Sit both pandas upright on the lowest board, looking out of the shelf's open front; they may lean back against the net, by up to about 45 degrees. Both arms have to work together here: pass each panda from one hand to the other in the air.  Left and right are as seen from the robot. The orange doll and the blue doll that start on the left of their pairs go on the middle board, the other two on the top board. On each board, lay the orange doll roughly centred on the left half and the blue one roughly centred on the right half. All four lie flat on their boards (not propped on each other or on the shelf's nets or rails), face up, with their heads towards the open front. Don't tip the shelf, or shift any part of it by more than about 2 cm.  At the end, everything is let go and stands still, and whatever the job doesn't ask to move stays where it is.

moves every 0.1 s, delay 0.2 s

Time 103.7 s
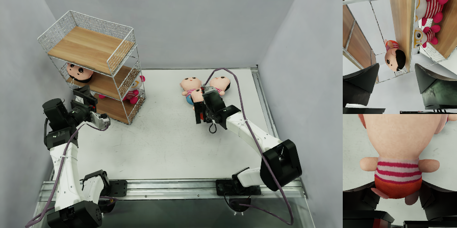C559 R541708376486578561597498526077 L417663372535535587481593470086

R466491496498466504490 L520504482494500503500
R466491497499466504490 L520504482495500503500
R466490495500466505490 L519504482495501503500
R467489494500466505490 L519502481495502504500
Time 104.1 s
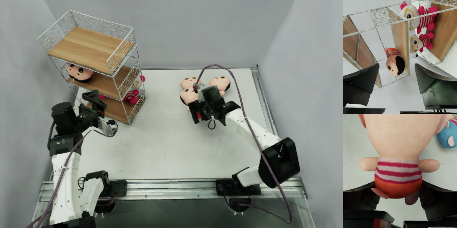C559 R533705377469579554586499551077 L426664366538540583476591468086

R468489492500466506490 L520500480495503504500
R468488491501466506490 L519499480495504504500
R469489488501466507490 L518495480496505504500
R469488487501466507490 L517491480498505503500
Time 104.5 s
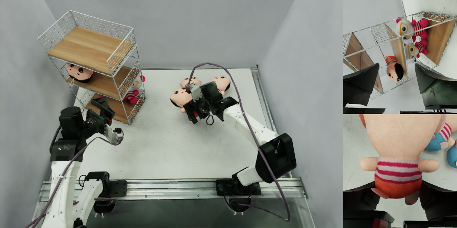C559 R526703377455578544569499572077 L436667359544546577469588465086

R468488486501466508490 L517491480498506503500
R468489485501466509490 L517492480498506503500
R468490482502466509490 L515491481498506502500
R468490480502466509490 L513490481498506502500
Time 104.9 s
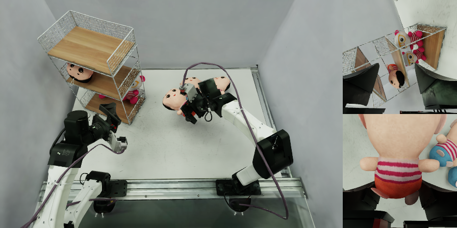C559 R520701376443575533548499588077 L443667352551550570462586466086

R467490478502466510490 L511491482497506502500
R466489478501466512490 L511491482497506501500
R465490475501465513490 L510491482497507501500
R465491472500465514490 L511492481497507501500
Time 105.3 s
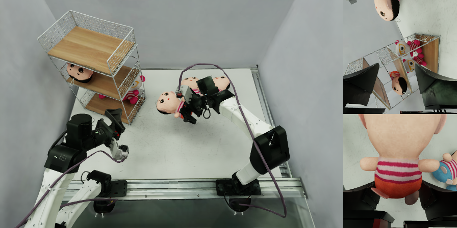C559 R515700375434572520525497597077 L449667346557554562457584467086

R465491469500465515490 L511491481497507501500
R465490467500466515490 L512491481497509500500
R466489465500466516490 L511491483497508500500
R466489463500466517490 L510491485497507500500
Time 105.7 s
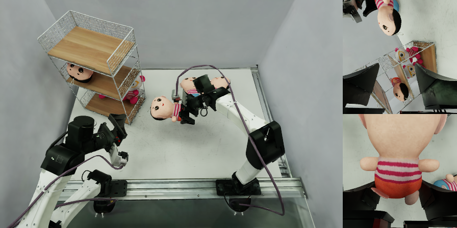C559 R509700372427568505503495600077 L453667340562557554453582468086

R468489463499468518490 L513489490498507499500
R471488463498471517490 L514488495499505498500
R475488465497475516490 L512489502500502498500
R478487468496479515490 L511493504500501498500
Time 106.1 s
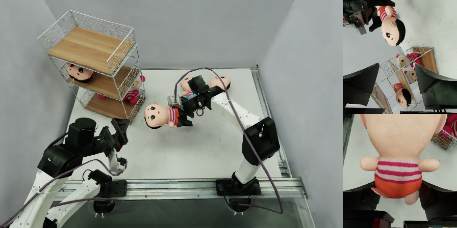C559 R502700366422561487475490596077 L456667335567559546449581470086

R481487471495482513490 L509494505501500498500
R483488473494485512490 L507495507501499499500
R484488474494486511490 L507497508
R484488474493487511490 L508500508501499500500
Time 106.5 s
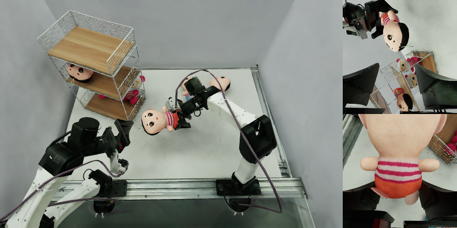C559 R498700363421557477463486592077 L459667334569560542448580470086

R484488474493487511490 L508502509500499500500
R486488476492489510490 L506502509
R489489478492491509490 L504500510
R491489480492493508490 L504498508
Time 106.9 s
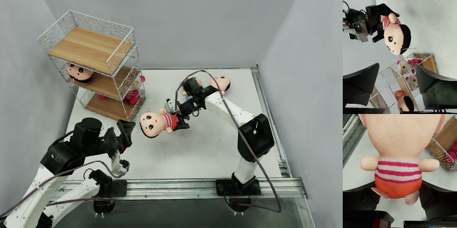C559 R496700361421555473457483589077 L461669333569561540447580470086

R491488481492494508490 L503496509502497499500
R491489481492494508490 L503496508502498500500
R492489481491494508490 L502496508502497500500
R492489481492494508490 L502496508502497500500
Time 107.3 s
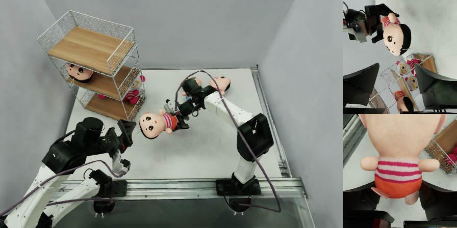C559 R496700361421555472456483588077 L461669334569561540447580470086

R492489481492494508490 L502496508
R492489481491494507490 L502496508501497499500
R492489481491494507490 L502496508501497499500
R492489481491494507490 L502496508
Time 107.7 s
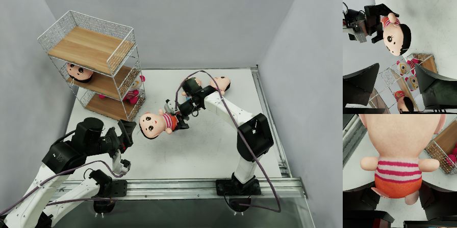C559 R496700361421555472456483588077 L461669334569561540447579470086

R492489481491495507490 L503496507
R492489481491495507490 L503496507
R492489481491495507490 L503496507
R492489481491495507490 L502496508
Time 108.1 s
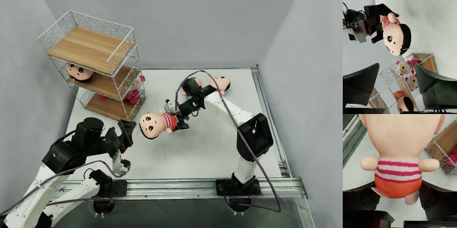C559 R496699361422555471456483588077 L461669334569561540447579470086

R492489481491495507490 L502496508
R492489481491495507490 L502496507
R492490482492495507490 L502496506
R494491486493496507490 L502496506
R495492490495497506490 L501496506
R497494493496498505490 L501496505
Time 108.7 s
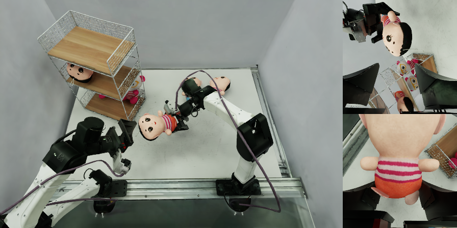C559 R494698358421552467454485588077 L461669334569561540448580470086

R497495494496498504490 L501496505
R498495494497498504490 L501496505
R498495494497498503490 L501496505
R498495495497498504490 L501496505
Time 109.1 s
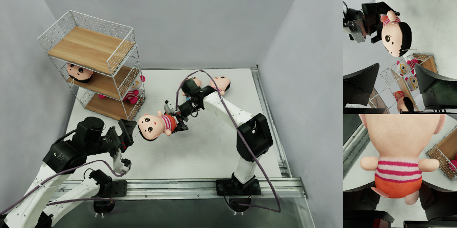C559 R494698357421551466454486588077 L461669334569561540448580470086

R498495495497498504490 L501496505
R497495495497498504490 L501496505
R497495495497498504490 L501496505
R497495496498498504490 L501496505
R497495496498498504490 L501496504
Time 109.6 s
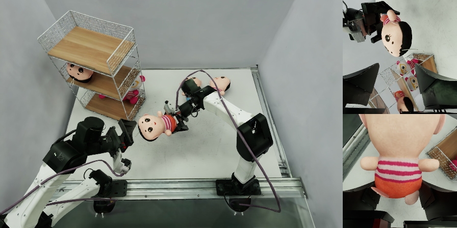C559 R494698357421551466454486588077 L461669335569561540448580469086

R497495496498498504490 L501497502
R497495496498498504490 L500497501
R497495496497498504490 L500497501
R497495496498499503490 L500497500
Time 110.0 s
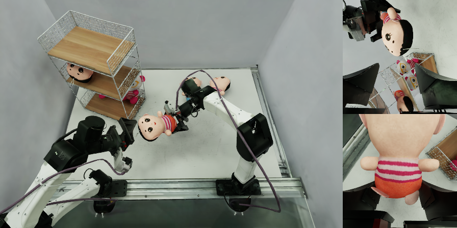C559 R494698357421550466454486588077 L461669336568560541448580469086

R498497497498499502490 L500497500
R499498498 L500497500
R499498498 L500497500
R499498499 L509506508500502497500
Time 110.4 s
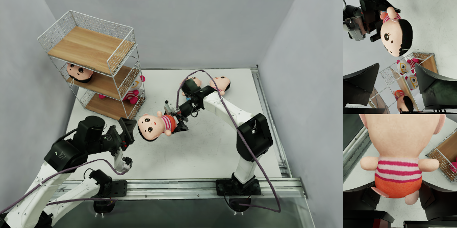C559 R494697356420549465453487587077 L461669336568560542448580469086

R499498499 L516515515499503495500
R499498499 L516516515499503495500
R499498498 L520516514499504496500
R499498499 L522508511501504495500
L523507510502504495500
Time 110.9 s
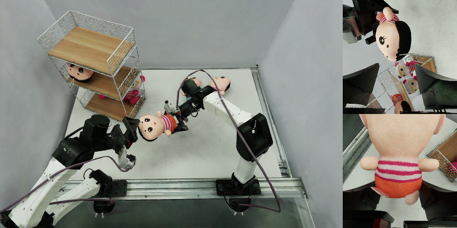C559 R494697356420549464453487587077 L464675340569561540449579467086

L518505506501503496500
L515503505501501497500
L512502505501500497500
L511505505
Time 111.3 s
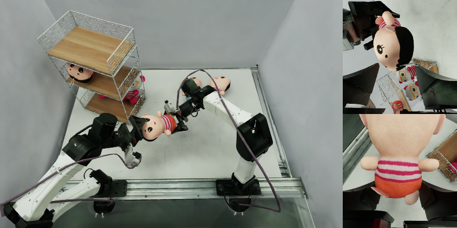C559 R494697356420548464453487587077 L470678343571559538450581468086

L508505505
L507505506
L507504505
L507505505
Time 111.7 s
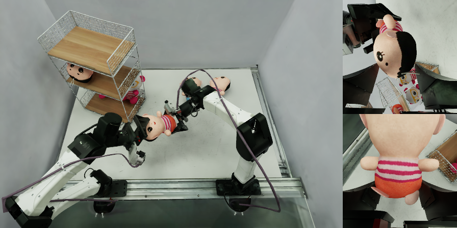C559 R493697356420548464453487587077 L473679344572558538451581468086

L506505504
L504503502
L502502501
hold
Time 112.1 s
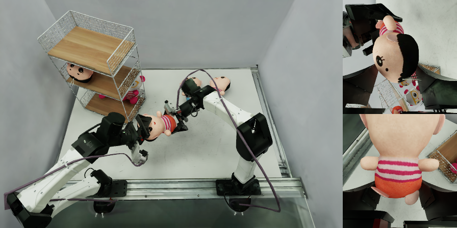C559 R493697356420548464453487587077 L474681345572558538451581468086

hold
L501501500501500500460
L501501500501500500460
L500501500501500500460
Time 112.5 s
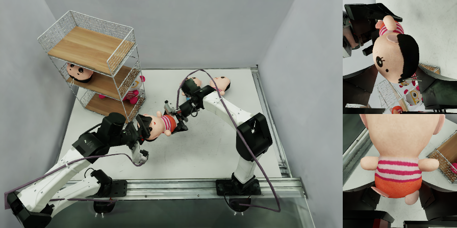C559 R493697356420548464453487587077 L475681345572558538451581468082

L500500500501500500460
L500500500501501500460
L500500500501501500460
hold
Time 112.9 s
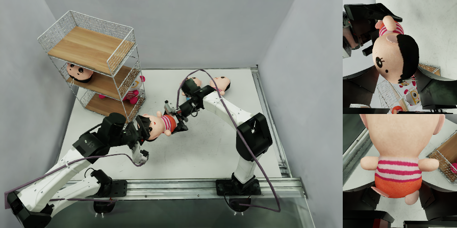C559 R493697356420547464453487587077 L475681345572558539451581468077

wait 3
R500500500501500500514
R500500500501500500510
R500500500500500500509
hold
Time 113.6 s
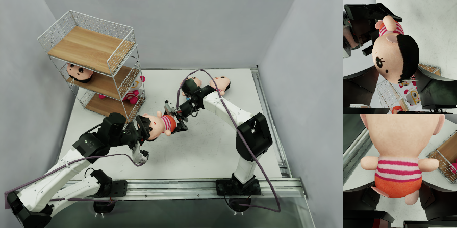C559 R494697356420547464453487587085 L475681346572558539451581469077

L501498499
hold
hold
R506497502
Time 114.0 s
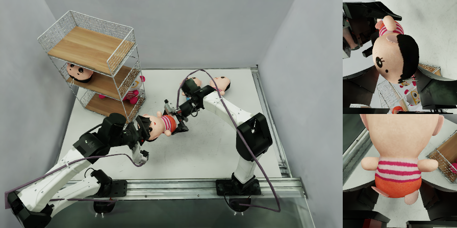C559 R494697356420547464453487587085 L475681346572558539450581469077

R512493505
R524486509
R534482513
R541483515498502498500 L498504497
R546487514496503495500 L495509495495499503490
R540495514494507493500 L481503493494494505490
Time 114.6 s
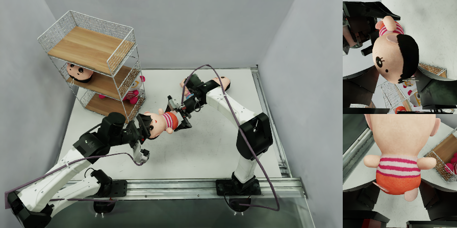C559 R499690360419546465453484587086 L476679347574554540453584473077

R531502510492509491500 L471489494496490505490
R525507511491512489500 L461478493497486506490
R519509509492510489500 L465473498500486504490
R517509513493512488500 L462473498500485505490
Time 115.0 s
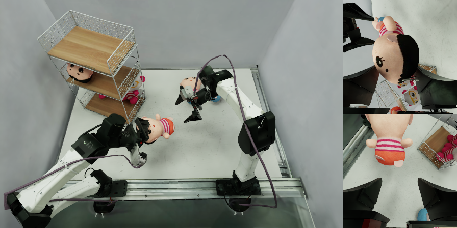C559 R508685366417547470459485590086 L472682343569562537448578466077

R518512516493515487500 L460479496498484507490
R519514519492517487500 L454477494497482508490
R517513518494515488500 L462479496499485506490
R517511518495515489500 L461479494499484505490
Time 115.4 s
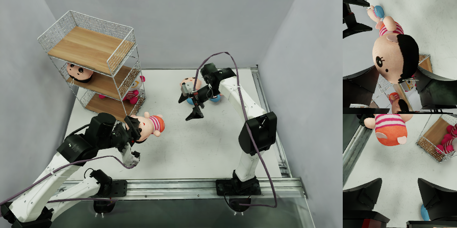C559 R511685369417550476467491594086 L463675341562566543448575460077

R516510519496516489500 L459479493499484506490
R516509521497517489500 L455473492499482506490
R515508518498515490500 L463476495501485505490
R515508518498516490500 L466475496502485504490
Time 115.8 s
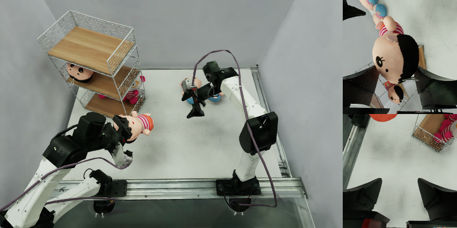C559 R514687374418555484479498598086 L451667338552570550450572451077

R516507519498517490500 L466473496503485504490
R517507520498518490500 L463464498505483503490
R515506516499515491500 L471470501505486502490
R516506518499517491500 L472472503505486502490
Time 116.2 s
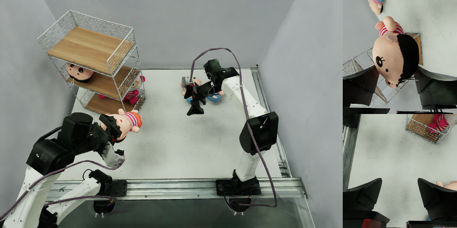C559 R515688378419558491489501599086 L443660335545570556453572448077

R516506519499519490500 L472472505505486503490
R516506519499519490500 L473469506506487503490
R516506520499521490500 L474463509508486502490
R517506521499522490500 L476462510509487502490
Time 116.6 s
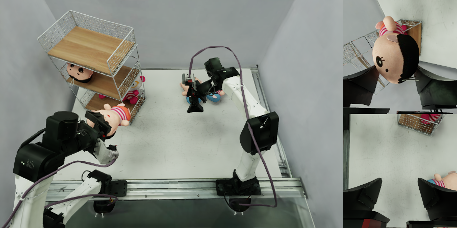C559 R517689382422562498501504600086 L435652335536568565461574445077

R516506520499521491500 L480465510509489501490
R517506522499523490500 L480463512511489500490
R517507525499525490500 L480462513512489499490
R518508528499528490500 L481455514514489499490
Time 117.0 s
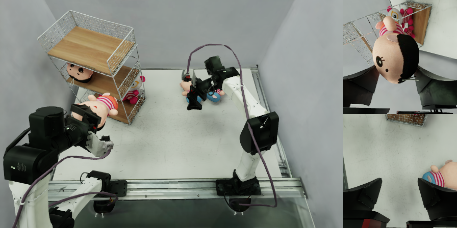C559 R519690387426567508516506599086 L427642337525563574468577445077

R517509530500529490500 L482451516516490499490
R518510532500531490500 L485449519517492499490
R517511532500531490500 L484447523519492498490
R516512530500530491500 L487445528520496498490
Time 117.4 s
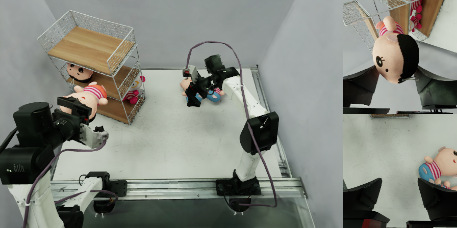C559 R522691392433572521536507593086 L421632339516555582476582449077

R514513529500528492500 L490444533521499498490
R512513527501524493500 L492448533520501499490
R512512527501523494500 L493453538518503499490
R512511526502523494500 L491457541517503499490
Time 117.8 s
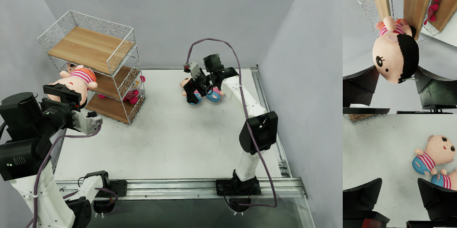C559 R525693398445576534558506581086 L416620346511543590482590459077

R511510526502523495500 L488457544516502499490
R509507522503518495500 L490464533514502500490
R510507522504518496500 L490467534513503500490
R510507523504519496500 L489470536513504499490
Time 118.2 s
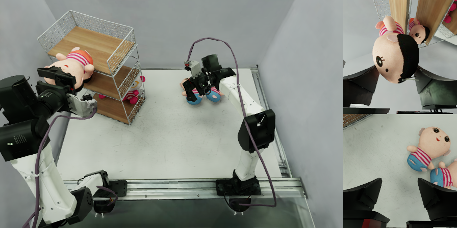C559 R526696402453579540570506572086 L413614359515536592484593466077

R511507525504521496500 L489468540513505499490
R510508521503518496500 L492471532512504500490
R510510520503518496500 L491474534511504500490
R511509521504519497500 L490475534512505500490
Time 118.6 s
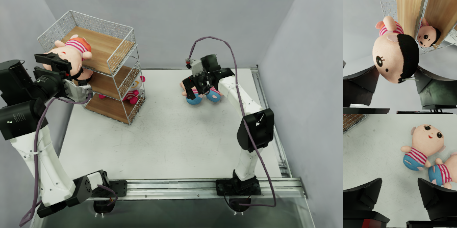C559 R527697405458579545577505564086 L410613368519533592485594469077

R512508522504521497500 L487474540512506499490
R511509520504518497500 L488476532511504500490
R511512519503519496500 L488479534511505500490
R512513519503519496500 L488479533511505500490
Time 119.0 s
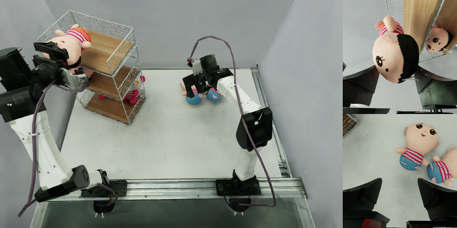C559 R528698407464579549584505554086 L407612379524530592486595473077

R512514520503521496500 L486477538512507499490
R512512518504518496500 L488479531511505500490
R512512521505519497500 L485488531508503499490
R511511522506520497500 L485491527506502499490
